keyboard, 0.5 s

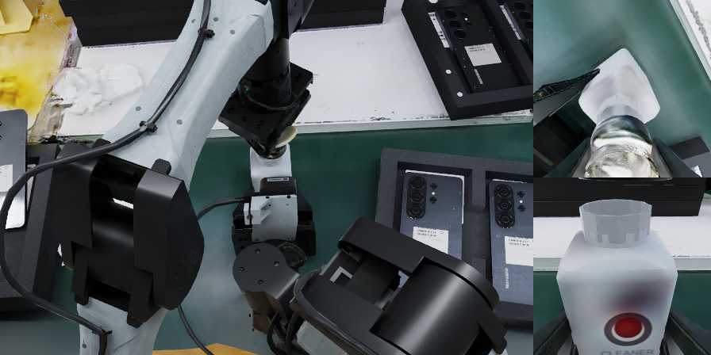R -41 723 392, -3 12 99, 100 -1 3, 51. L -39 631 412, 0 100 -1, 56 1 83, 36. Camera 764, -6 87 49, 100 7 0

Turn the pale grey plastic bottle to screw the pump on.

R> x10 L> a1 f14 s1 x11
